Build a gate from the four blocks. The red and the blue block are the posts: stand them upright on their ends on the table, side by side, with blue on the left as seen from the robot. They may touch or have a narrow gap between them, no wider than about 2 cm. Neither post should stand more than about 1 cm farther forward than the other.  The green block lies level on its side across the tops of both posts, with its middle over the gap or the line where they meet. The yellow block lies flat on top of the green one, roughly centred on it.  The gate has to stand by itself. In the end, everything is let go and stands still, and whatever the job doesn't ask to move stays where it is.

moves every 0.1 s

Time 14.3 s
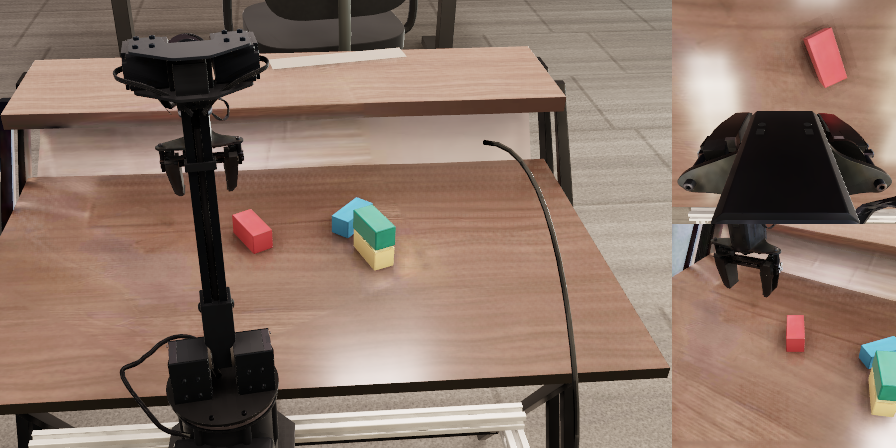C534 R462624456502600499401502487051

R507499497503499501500
R513498495506498503500
R522495492511496505500
R528492491515495507500
R532490488515495507500
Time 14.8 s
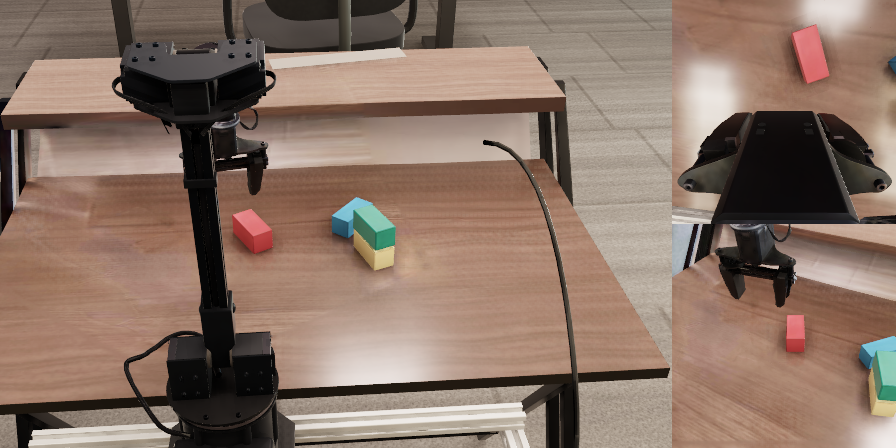C534 R471623452496599512403499474051

R534490488515496507500
R524493492510500505500
R523501498510500504500
R525509502514495506500
R518518508514497507500
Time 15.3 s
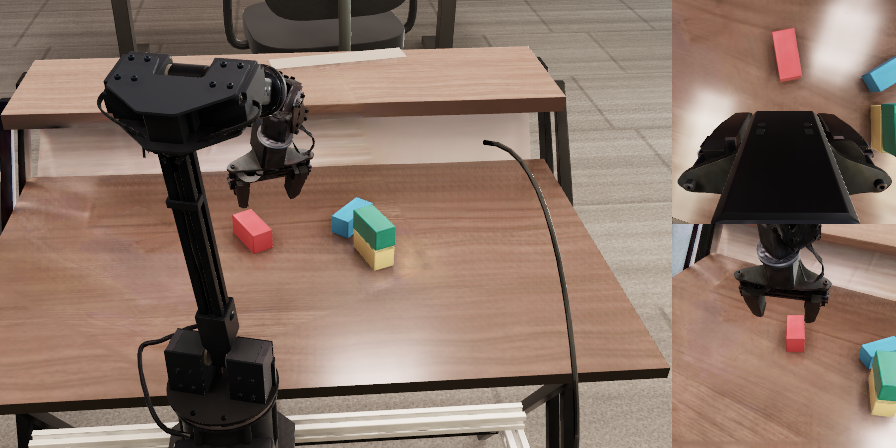C534 R482624450483593533408497461051

R508524514513498507500
R499523515512496506500
R495525514511496506500
R494520513512495507500
R495519511511495507500
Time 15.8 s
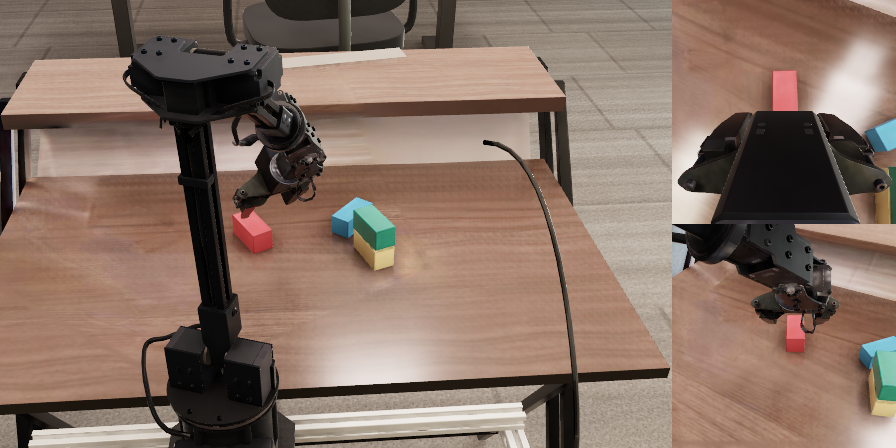C534 R479632459466578553415499447051

R494517509508497506500
R492514505504498505500
R492510503502497503500
R496508505501500501500
R499505507
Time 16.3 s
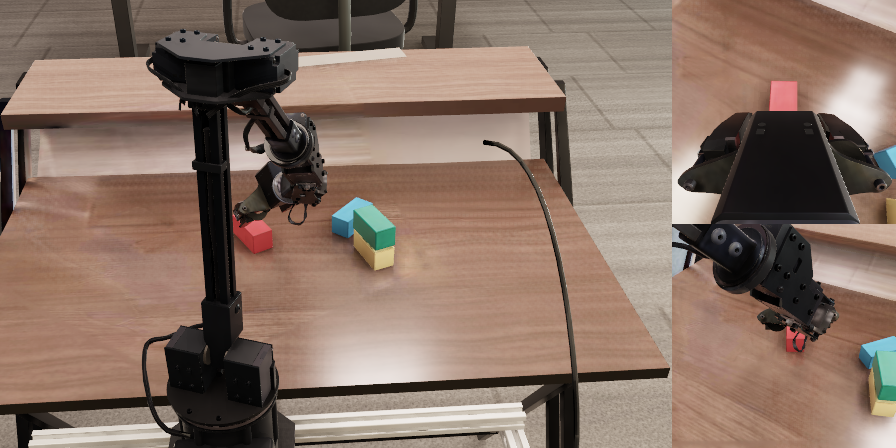C534 R478638462461572557417500444051

R501504508500502499500
R500504507
R498504507
R498505507
R499504505
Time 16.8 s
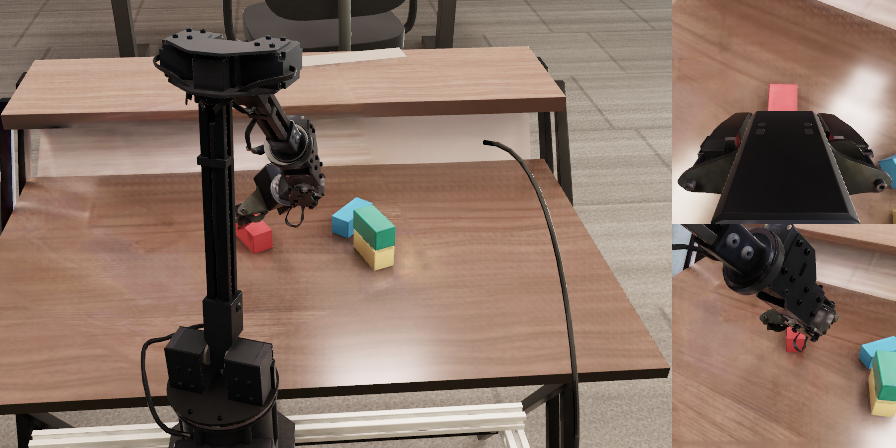C534 R477639464460572557417499444051

R500502503
R500501502
R501500502
hold
hold
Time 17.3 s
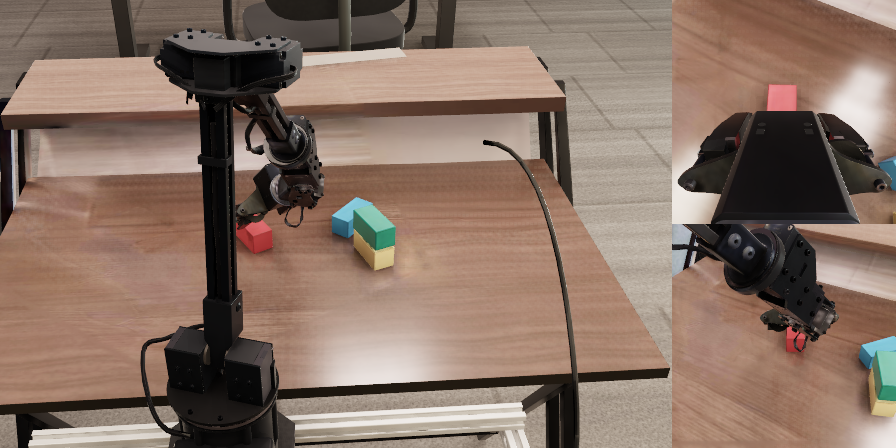C534 R477640464460572557417499444051

hold
hold
hold
R497510495498501500500
R493519490496500501500
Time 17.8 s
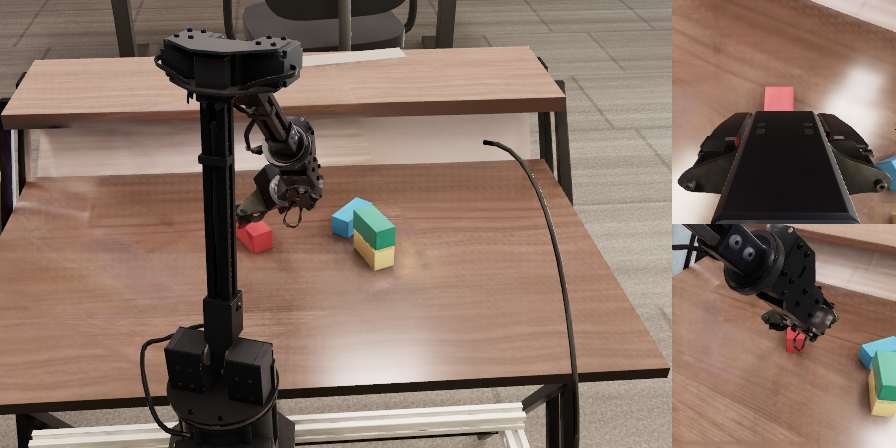C534 R477641465462572558416500445051

R493518499498499501500
R495516508500499500500
R497513508
R497512505
R499507502500500500460
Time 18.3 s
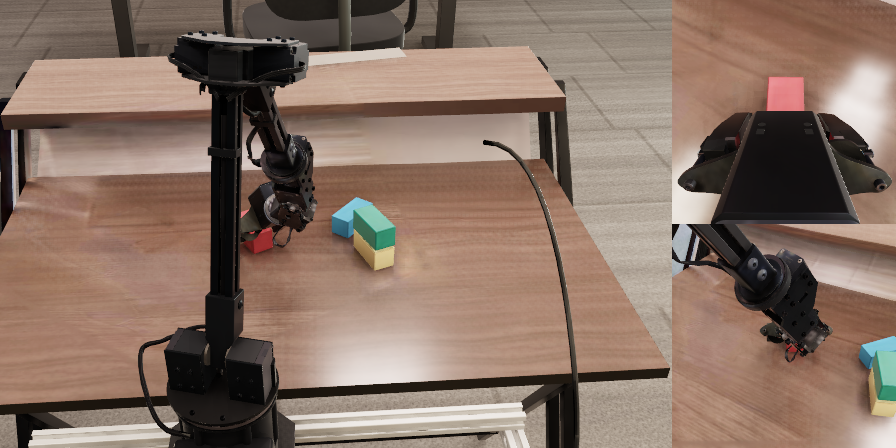C534 R475648466461572557417498445044

R499502500500500500460
R500499500501500499464
R500500500500500499473
R500500500500500500473
R500499499500499500473
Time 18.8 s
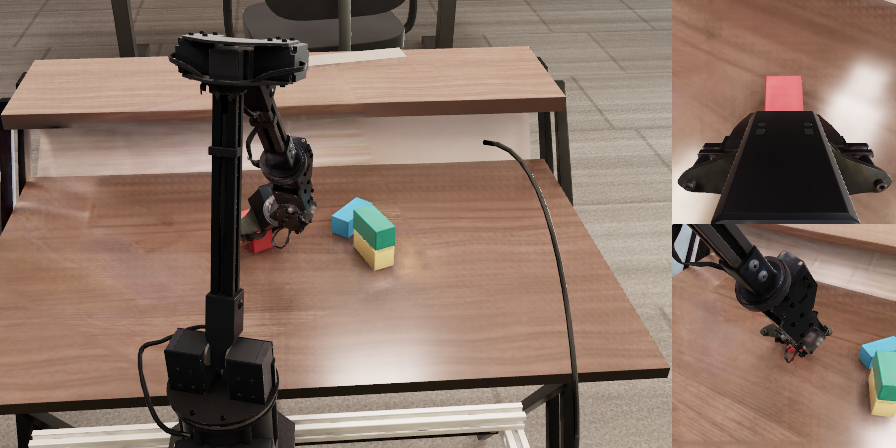C534 R475649466461573557417499445029

R504493491500500501490
R509485484500500502490
R514479478
R518471477
R520466474
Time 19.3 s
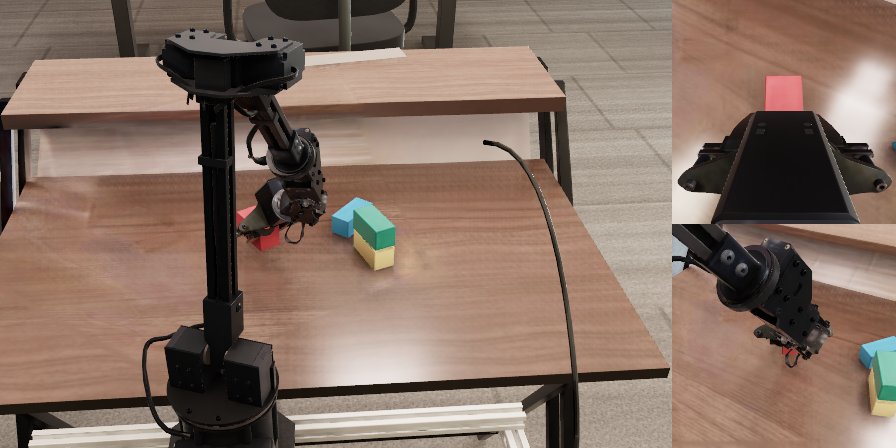C534 R479641458460573555418497443029

R522463472
R524460474498503498490
R527459475495504495490
R526459475490504493490
R526461473486506492490
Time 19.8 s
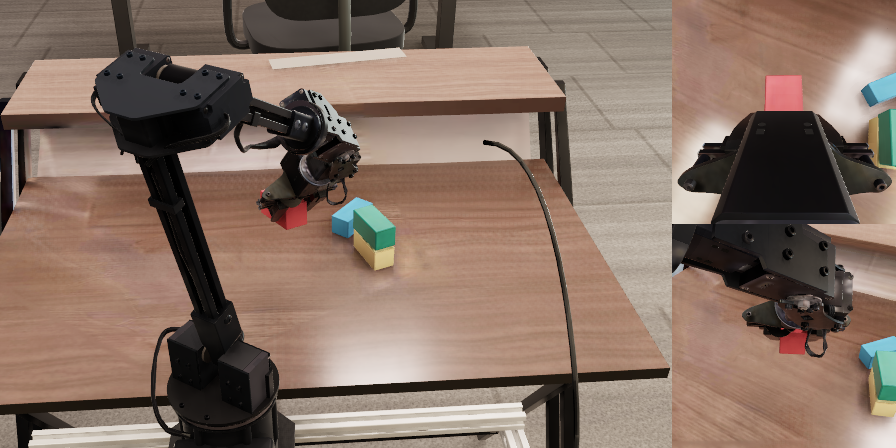C534 R489623443465583544416492447029

R525461476485506491490
R525459480484506492490
R513479503487505493490
R501499525489504493490
R493508532488501495490
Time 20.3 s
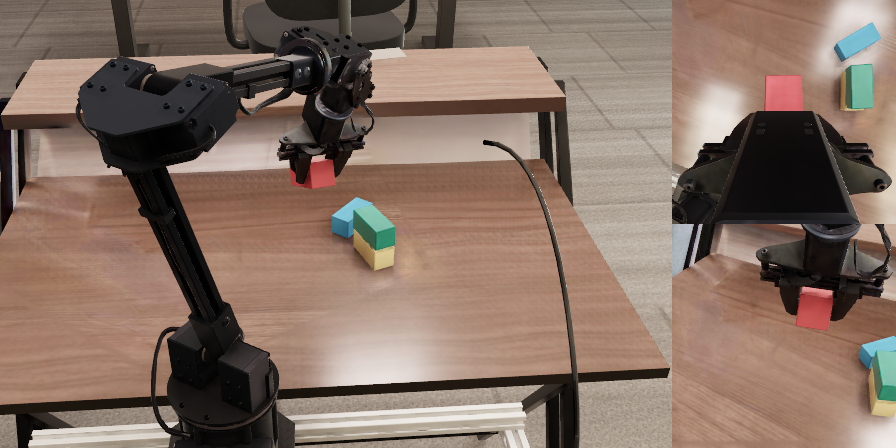C534 R496611441478594527409491459029

R493509521492498498490
R494507521491499497490
R496506529487503494490
R494506530488501495490
R493510529486500496490
